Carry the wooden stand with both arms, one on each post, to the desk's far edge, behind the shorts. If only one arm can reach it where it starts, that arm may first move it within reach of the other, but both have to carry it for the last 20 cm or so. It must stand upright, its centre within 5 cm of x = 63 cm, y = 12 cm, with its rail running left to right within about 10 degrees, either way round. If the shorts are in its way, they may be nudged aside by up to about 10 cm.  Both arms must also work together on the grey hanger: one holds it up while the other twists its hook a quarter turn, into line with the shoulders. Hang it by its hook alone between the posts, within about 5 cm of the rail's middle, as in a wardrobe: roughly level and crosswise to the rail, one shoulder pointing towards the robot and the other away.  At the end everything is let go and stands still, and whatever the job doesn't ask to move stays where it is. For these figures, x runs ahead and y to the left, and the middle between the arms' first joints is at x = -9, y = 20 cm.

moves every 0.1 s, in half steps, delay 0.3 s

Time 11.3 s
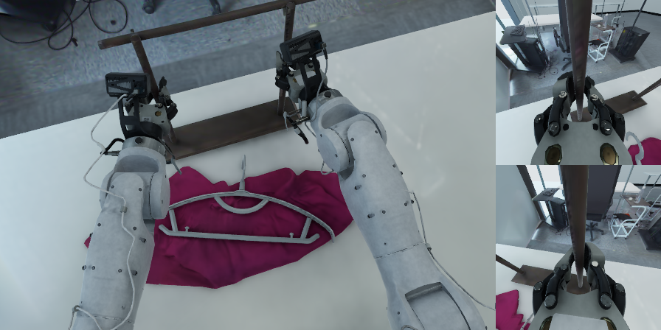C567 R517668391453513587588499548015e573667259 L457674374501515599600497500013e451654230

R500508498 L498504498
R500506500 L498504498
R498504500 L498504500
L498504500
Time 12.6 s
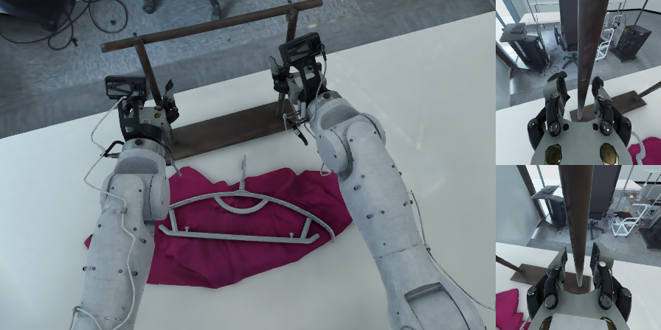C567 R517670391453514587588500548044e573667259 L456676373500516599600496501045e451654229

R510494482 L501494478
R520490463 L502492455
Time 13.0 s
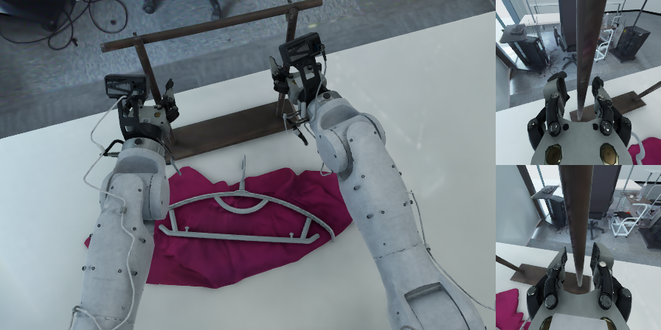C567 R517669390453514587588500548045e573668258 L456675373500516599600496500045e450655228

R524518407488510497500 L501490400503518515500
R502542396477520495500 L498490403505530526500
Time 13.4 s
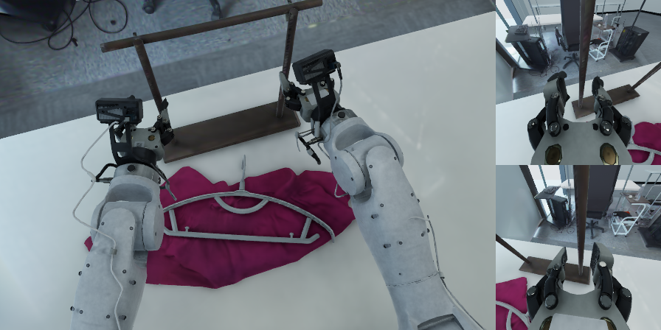C567 R523668378454516588589500546045e578675247 L456672358502515599600499498045e443664214

R427576421464526494500 L485498454507538534500
R428574425464528494500 L487500454505538534500
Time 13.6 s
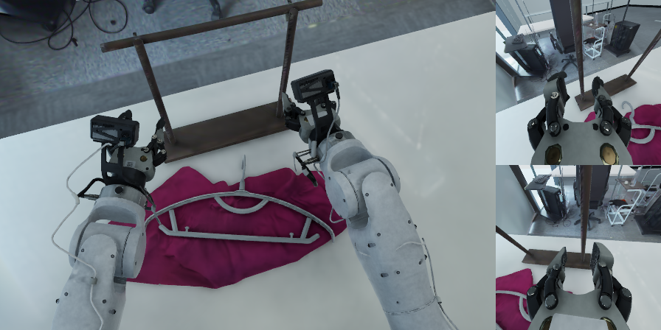C567 R523674369463526589593502538045e576678239 L455671349513514598599509486045e436665206

R430578427462526494500 L485496458507538534500
R432574428463526492500e441480506 L483494457507538534500
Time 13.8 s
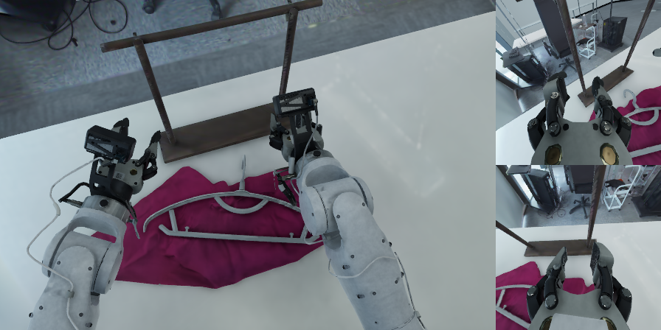C567 R518682361473538589596504527045e569678234 L455671344525513596594521473045e428662202

R441560440469522493500e455480517 L481500457505538534500
R449548452477518495500 L480500459507538534500
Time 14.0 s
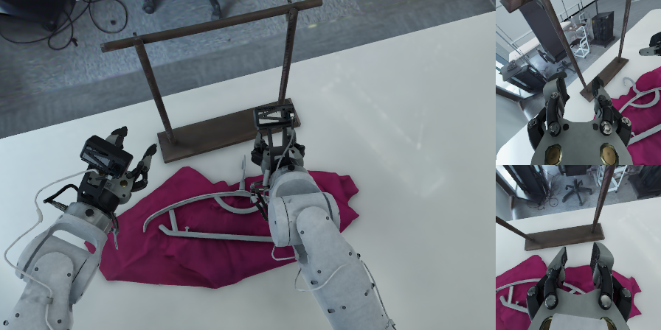C567 R513691353484550585599505515045e561677232 L454670339537515592586533460045e422659199

R464536466482514496500 L480498459507538534500
R471530473486508497500 L480498459505536532500
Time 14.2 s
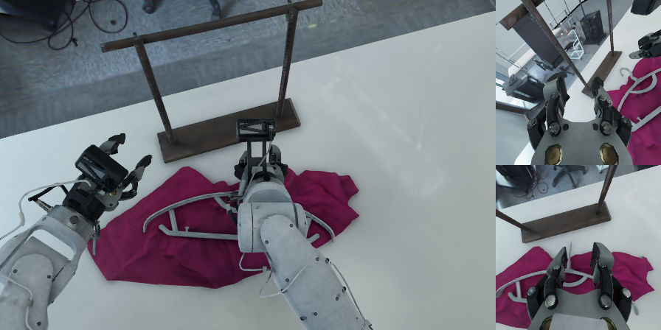C567 R507699346494561579600504505045e555675232 L453670334548517586575544450045e416654198

R486514489492504498500 L483498466504530528500
R495504497 L484498472503526525500
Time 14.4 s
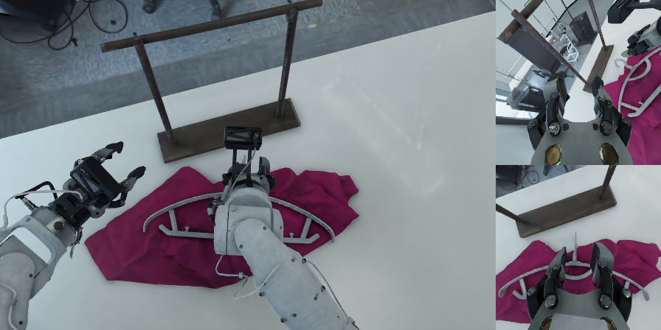C567 R503703342500567574600502498045e551673233 L452670329558521579561554441045e412650198

Re510502510 L488498479502520519500
Re512502511 L491498486503514513500
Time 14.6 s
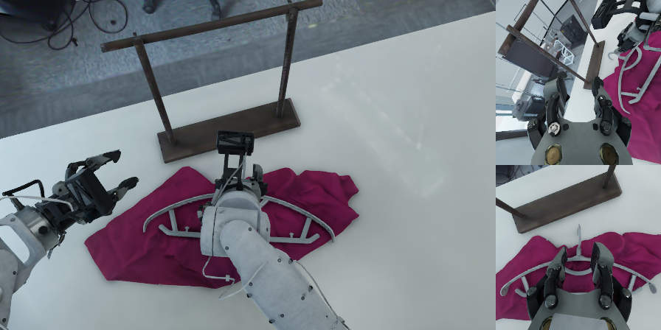C567 R500706340502570571600501496045e549672233 L450669325565526572546561436045e408645198

R503500503 L496502491501508506500
L497504497
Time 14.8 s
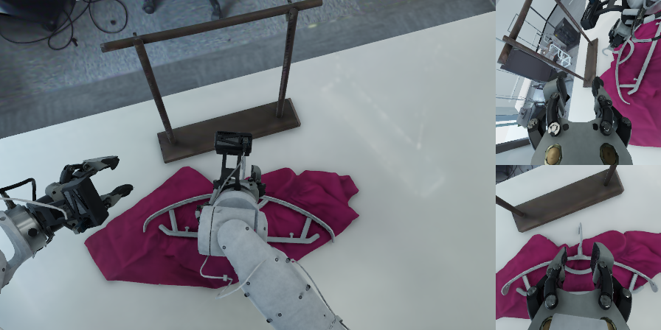C567 R500706339502571570600502496045e548672234 L449669322568531566535565433045e406642199

hold
hold
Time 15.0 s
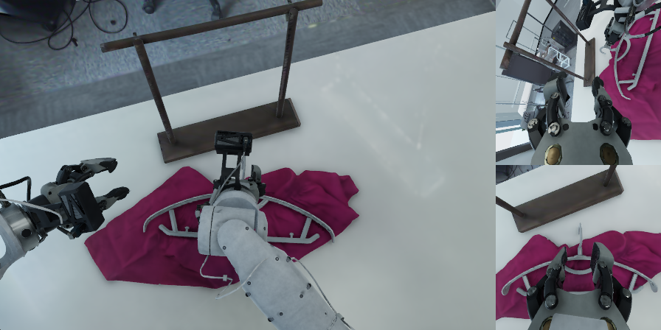C567 R500706340502571570600501496045e549672234 L449669321570533563530567432045e405640200

hold
hold
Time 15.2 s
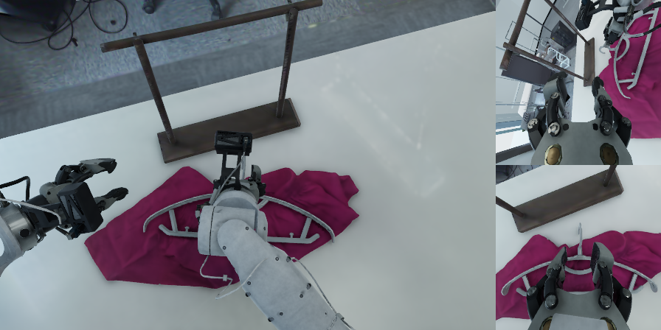C567 R500706340502571570600501496045e549672235 L449669321570533563529567432045e405640200

hold
hold
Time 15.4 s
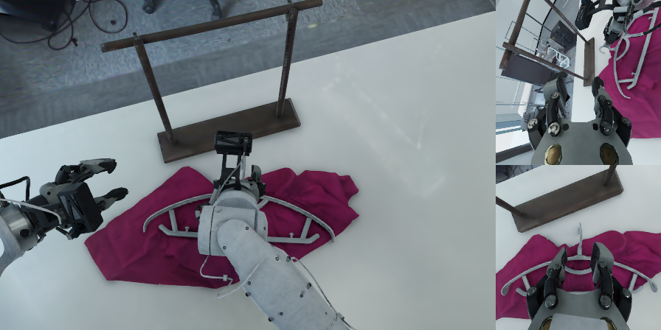C567 R500706340502571570600501496045e549672235 L448669321570533563529567432045e405640200

hold
R500510508
R502522519502500502500
R506532530
R507538534502500502500
